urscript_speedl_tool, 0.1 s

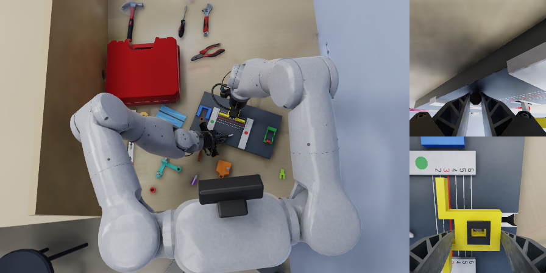R 129 997 427, 0 100 1, 34 -1 94, 48. L 83 1024 318, 71 65 28, -36 0 93, 11. Camera 1057, 0 95 30, 100 0 0

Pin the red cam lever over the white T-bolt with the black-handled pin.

speedl(in_tool([0.003, 0.005, 0.019, 0.00, 0.00, 0.00]), a=5) # right
rq_move(241) # right
speedl(in_tool([0.000, 0.000, 0.000, 0.00, 0.00, 0.00]), a=5) # left
rq_move(255) # left
